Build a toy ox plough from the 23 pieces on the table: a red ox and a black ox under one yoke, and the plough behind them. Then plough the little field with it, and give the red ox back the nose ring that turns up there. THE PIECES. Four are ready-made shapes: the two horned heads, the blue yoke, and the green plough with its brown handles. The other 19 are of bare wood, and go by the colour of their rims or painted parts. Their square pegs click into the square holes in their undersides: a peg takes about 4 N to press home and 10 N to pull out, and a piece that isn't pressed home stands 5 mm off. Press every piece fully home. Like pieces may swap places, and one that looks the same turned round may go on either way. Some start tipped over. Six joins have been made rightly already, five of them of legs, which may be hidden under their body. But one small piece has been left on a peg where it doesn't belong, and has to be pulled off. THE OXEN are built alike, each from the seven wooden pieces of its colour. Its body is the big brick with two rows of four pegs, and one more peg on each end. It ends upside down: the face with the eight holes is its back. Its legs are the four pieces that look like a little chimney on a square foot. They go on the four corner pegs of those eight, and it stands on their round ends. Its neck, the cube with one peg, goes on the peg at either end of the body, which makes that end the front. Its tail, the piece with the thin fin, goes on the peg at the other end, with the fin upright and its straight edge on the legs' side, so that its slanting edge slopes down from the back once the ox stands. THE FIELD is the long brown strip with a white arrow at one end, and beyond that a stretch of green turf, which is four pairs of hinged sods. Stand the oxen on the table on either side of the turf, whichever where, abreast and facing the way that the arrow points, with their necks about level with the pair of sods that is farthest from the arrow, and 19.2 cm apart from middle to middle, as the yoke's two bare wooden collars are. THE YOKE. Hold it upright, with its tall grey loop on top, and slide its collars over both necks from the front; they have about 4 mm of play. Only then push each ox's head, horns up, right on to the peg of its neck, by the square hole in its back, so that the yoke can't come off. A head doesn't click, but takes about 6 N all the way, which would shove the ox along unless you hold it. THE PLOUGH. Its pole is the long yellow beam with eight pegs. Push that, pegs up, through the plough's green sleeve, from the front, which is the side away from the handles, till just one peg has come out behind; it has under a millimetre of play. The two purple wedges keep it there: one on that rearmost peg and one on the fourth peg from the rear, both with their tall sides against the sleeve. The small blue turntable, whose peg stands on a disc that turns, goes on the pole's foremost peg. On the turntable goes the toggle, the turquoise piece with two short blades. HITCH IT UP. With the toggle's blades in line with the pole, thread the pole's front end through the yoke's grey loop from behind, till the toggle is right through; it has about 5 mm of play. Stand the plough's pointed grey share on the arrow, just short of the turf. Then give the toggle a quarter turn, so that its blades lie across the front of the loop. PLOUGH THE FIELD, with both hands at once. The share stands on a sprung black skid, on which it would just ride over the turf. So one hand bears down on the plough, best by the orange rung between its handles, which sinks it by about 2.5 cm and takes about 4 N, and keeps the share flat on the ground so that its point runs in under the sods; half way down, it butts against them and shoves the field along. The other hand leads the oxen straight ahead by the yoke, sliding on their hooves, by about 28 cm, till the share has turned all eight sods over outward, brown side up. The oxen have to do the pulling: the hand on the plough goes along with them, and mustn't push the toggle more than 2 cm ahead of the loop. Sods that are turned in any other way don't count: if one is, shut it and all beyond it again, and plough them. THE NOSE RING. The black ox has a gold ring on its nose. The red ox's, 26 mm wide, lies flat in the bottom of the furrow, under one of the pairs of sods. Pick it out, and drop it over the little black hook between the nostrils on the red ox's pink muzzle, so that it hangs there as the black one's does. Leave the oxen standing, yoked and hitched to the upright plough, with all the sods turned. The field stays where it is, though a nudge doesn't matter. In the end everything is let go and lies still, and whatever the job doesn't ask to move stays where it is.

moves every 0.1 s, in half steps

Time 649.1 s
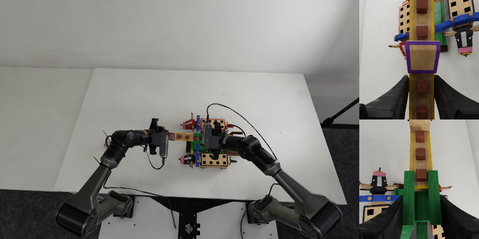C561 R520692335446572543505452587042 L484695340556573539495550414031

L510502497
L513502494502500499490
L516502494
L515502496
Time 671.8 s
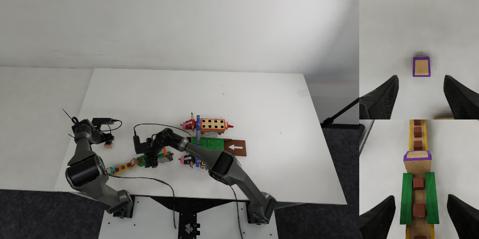C561 R453735326453587484471502596070 L401733350499599516600501499060

R498500504
R500502503
R501502504
R500502503
R500502503
R500502503
R500502503
R500502503
R501502504
R501502504
R501502504
R501502504
R501502504
R501502504
hold
R500502503
R507488505 L500512503
R514478507 L500520503
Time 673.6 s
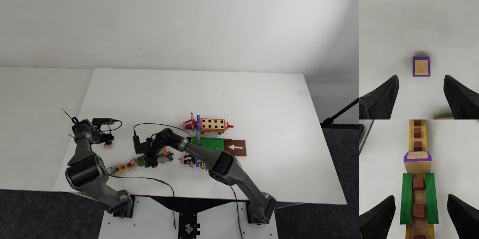C561 R453735326453587485471501596070 L401733350499599516600501499060

R518470506 L500526503
R517478502 L499522506
R520484502 L499514506
R523490502 L501508507
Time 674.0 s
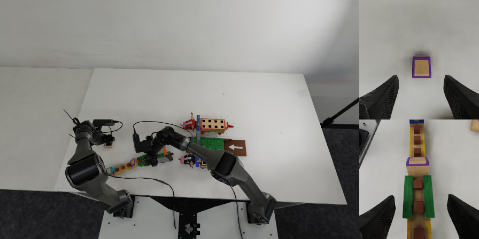C561 R454729326451586486471499596070 L401736350499599516600501499060

R524492504 L501508507
R524492504 L499508506
R524492504 L499506506
R524492501 L499506506
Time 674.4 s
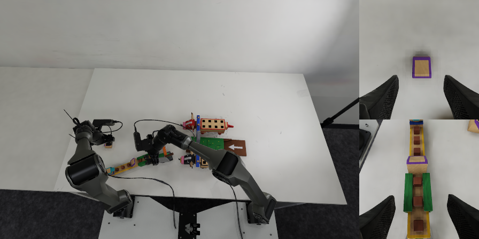C561 R455727327451586486471499596070 L401736350499599516600501500060

R521496501 L501506507
R518500500 L499506506
R516506500 L499506506
R516506500 L501506507
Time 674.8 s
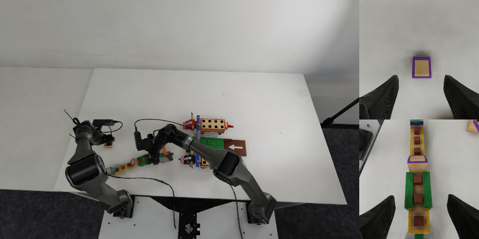C561 R456726327451586486471499596070 L401736350499599516600501500060

R514506498 L499506506
R514506498 L499506506
R513506500 L499506506
R513508500 L501506507
R513508500 L501506507
R513506500 L499504506
R513506500 L499504506
R513508500 L499504506
R513508500 L501504504
R513506500 L501504504
R513508500 L501504504
R513508500 L501504504
R513506500 L501504504
R513506500 L501502504
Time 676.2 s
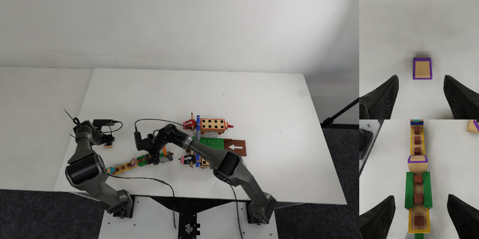C561 R456725327451586486471499596070 L401737350499599516600501499060

R513506500
R513506500
R513508500
R511506501
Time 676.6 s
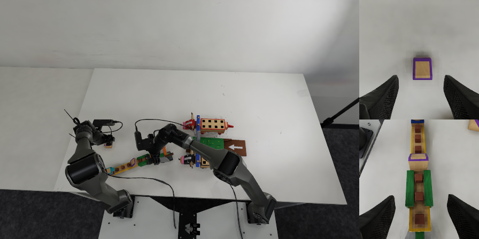C561 R457726327452586485471500596070 L401737350499599515600501499060

R508504501
R506502501
R506502501
R504502499
R504502499 L503514503
R504502499 L502530506
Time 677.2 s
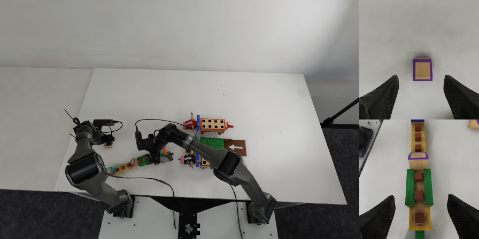C561 R457726327452586485471500596070 L401738351499599516600501500060

R504502499 L503526503
R504502499 L506528501
R504502499 L507528502
R504502499 L507530502
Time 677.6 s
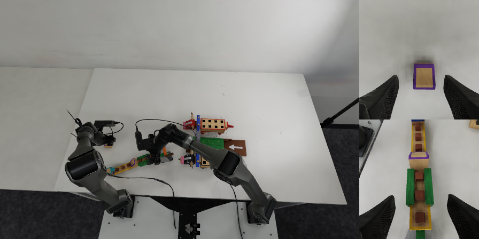C561 R457726327452587485471501596070 L400742352498599516600502501060

L507522499
L507518499
L507518499
L507520499
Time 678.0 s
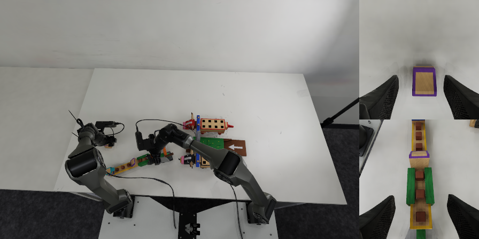C561 R457726327453587485471501596070 L400745352498599516600502501060

L507522499
L507520499
L506516498
L506510498
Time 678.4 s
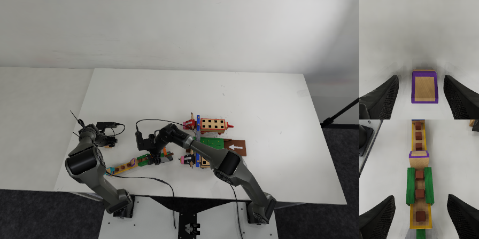C561 R458726327453587485471501596070 L400747352498599516600502501060

L506506498
L507504496
L507504496
L507502496
L506502495
L506504495
L506504495
L505502496
L505502496
L506502495
L506502498
L505502496
L505502496499500498460
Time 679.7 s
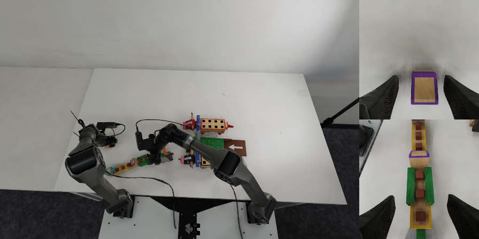C561 R458726327453587485471501596070 L401748352498599516600501500053

L506502498499500498460
L505502496499500498460
L505502496499502498471
L505502496499502498471
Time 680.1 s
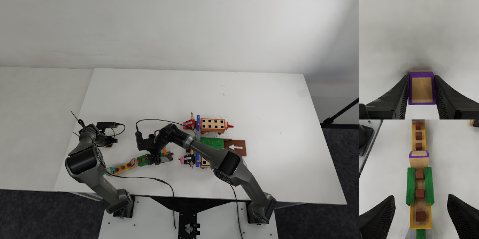C561 R458726327453587485471501596070 L401748353499599517600501500030

L505502496499500498471
L505502496
L503502495
L503502495
L503502495
L503502495
L505502496
L505502496
L503502495
L503502495
L505502496
L503502495
L503502495
L505502496
R517464520505506506500 L506474495499502498490
R535428539510510509500 L511446494499504498490
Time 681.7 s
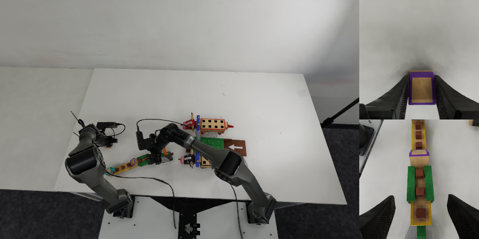C561 R459724328452587486472500596070 L401746352499599516600501500030

R549420553513514510500 L523440496500510500490
R554432559514516507500 L533444499502516499490
R557454556511516504500 L540454501502522499490
R539476541507512502500 L530466501503518500490
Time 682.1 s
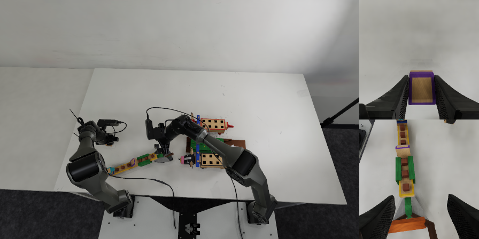C561 R469713337448585495480494598070 L406739352502599517600499493030

R540480539506512501500 L537470501503520500490
R549478543508514501500 L546470499504524499490
R559474550508516501500 L556470498505530496490
R544478541508514501500 L545478494502524496490
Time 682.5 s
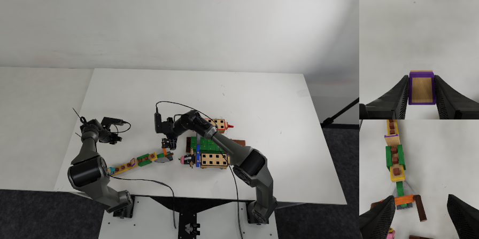C561 R478709343449586501487492599070 L412734353505598519598499480030

R546478540508514501500 L546480490502524496490
R554478541508516501500 L549478488503526497490
R565476547508518501500 L557474487503530497490
R548480538508514501500 L545480489503522497490
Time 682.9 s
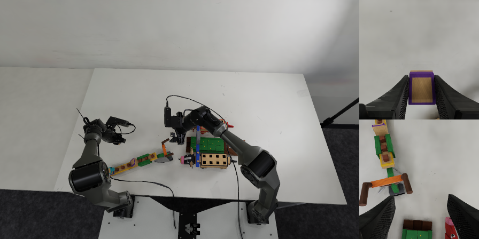C561 R487705348450586507495489599070 L420731351509598520595498467030

R551480536508514501500 L544480487502522496490
R557480534508516501500 L550480485502526496490
R570478538510518500500 L556476482502530496490
R551482533508514501500 L544482484503524497490
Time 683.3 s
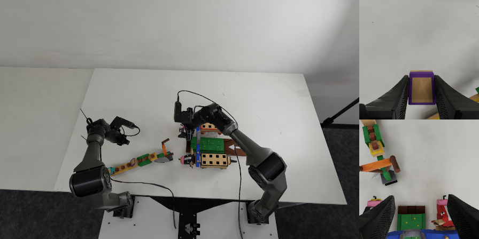C561 R498702353452586513503486599070 L427728350513597520589497455030

R554482531507514499500 L543482483503524497490
R561482527509516498500 L546480480503526497490
R575480528509518498500 L552476478505530496490
R556486524507514499500 L542482481502522496490
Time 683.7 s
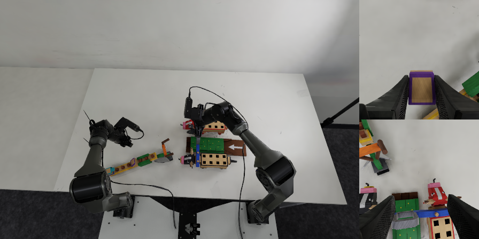C561 R509699356454587520511484598070 L433725348517596521583497444030

R558486522507516499500 L542482478502522496490
R565486519509516498500 L545482476503526495490
R579484520510520497500 L549480472505530496490
R558486520509516498500 L539484478503524497490
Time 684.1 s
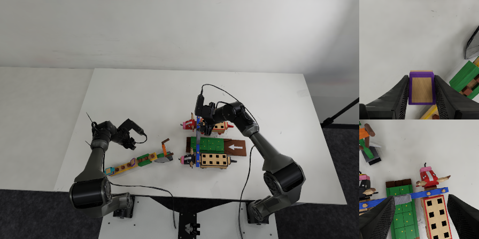C561 R520697358458587526519481596070 L440723345522595520575497433030

R558488517509516498500 L539484475503524497490
R566490513507518496500 L542482473503526495490
R581492513507520496500 L548480468503530495490
R560492513507516496500 L536484475502522496490
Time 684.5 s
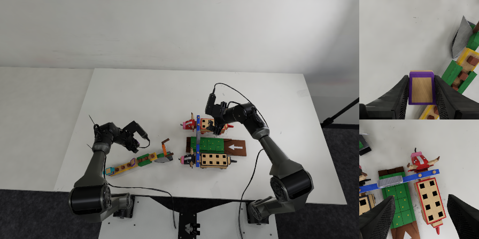C561 R532696359463587531528478594070 L446720341527594519565497424030

R558510514503514495500 L538484471505524496490
R561524514499516493500 L543482467506528495490
R566532513498516494500 L546480464506532495490
R543520511499512496500 L552478457505536493490
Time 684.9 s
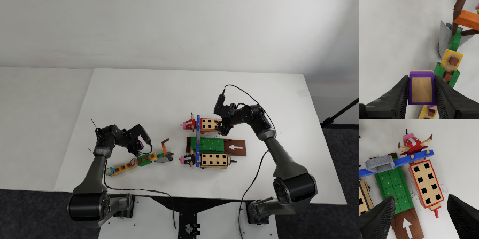C561 R542700359469590532535480591070 L452717337531593519553499415030

R520506512503506497500 L553478451505538493490
R502498512 L542482460505530493490
R499498511 L537490464503528495490
R499498511 L534496466505524496490
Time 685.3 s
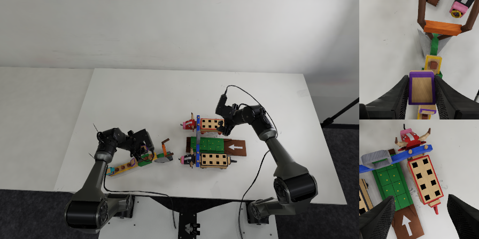C561 R544700359470590532536480591070 L459715331537591516539500408030

R499498511 L533500468505522496490
R498498510 L525506477502516496490
R498498510 L517512489500510497490
R499498508 L512514493
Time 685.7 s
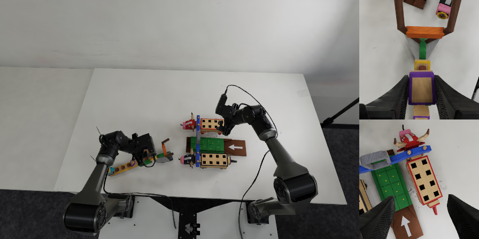C561 R544700360470590533536479591070 L462716328540591513531500405030

R499498506 L510516497
R499500506 L510518500
R499500506 L510520500
R498498507 L507516499
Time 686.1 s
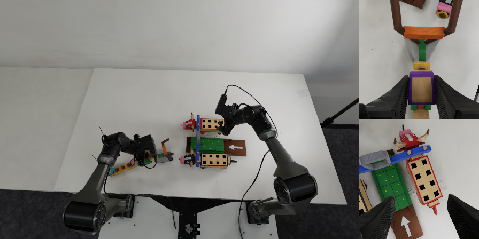C561 R544700360470590533536479591070 L463718328540591513531501405030

R498498507 L506510498
R499498506 L506506498
R498498507 L503504497
R498498507 L503502497
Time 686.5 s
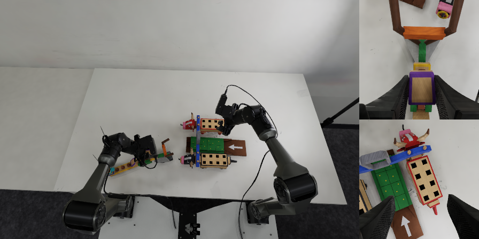C561 R544700360470590533536479591070 L463719328540591514530501405030

R498498507 L503502497
R498498507 L503502497
R499498506 L503502497
R498498504 L503502497
R498500504 L503502497
hold
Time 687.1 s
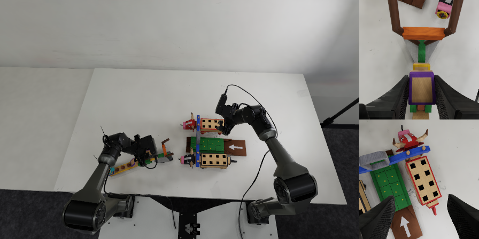C561 R544700360470589533536479591070 L464719328540591513530501405030

hold
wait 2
L500508500500504500490
L502514499498506501490
L500512500
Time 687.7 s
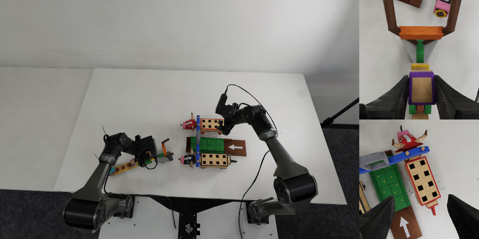C561 R544700361470589534537478590070 L464721327540591511528500404031

L501512502
L503512503
L503510503
L501504502
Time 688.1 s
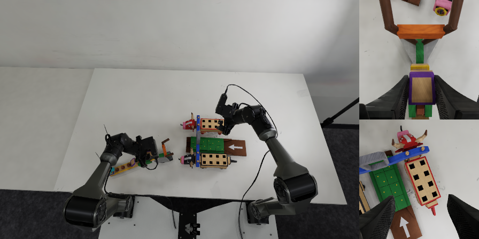C561 R544700361470589534537478590070 L464722327540591511527499404031

hold
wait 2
L500502503
L501506504
L501506504
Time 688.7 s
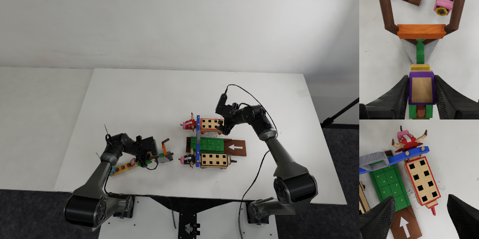C561 R544700361470589534537478590070 L464723328540591511527500404031

L501504502
hold
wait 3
L498502501
L500504503
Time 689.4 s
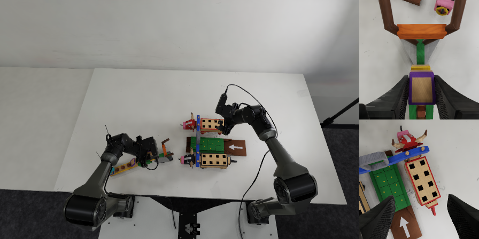C561 R544700361470589534537478590070 L464724328540591511527500404031

L501506502
L501508502
L501510502
L501510502
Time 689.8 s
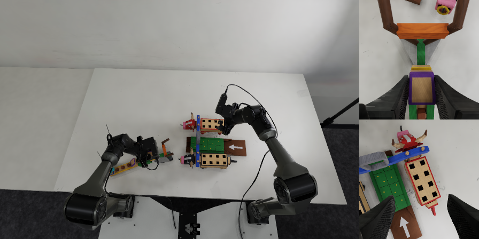C561 R544700361470589534537478590070 L465725328540591512528500404031

L501506502
L502504499
hold
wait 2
L503504500500500503490
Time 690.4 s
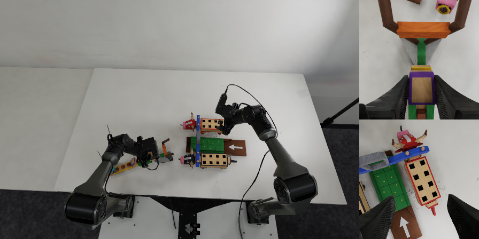C561 R544700361470589534537478590070 L465725328540591511527500404031

L503510500498502504490
L503512503498502507490
L499514506496502508490
L496516498494500508490
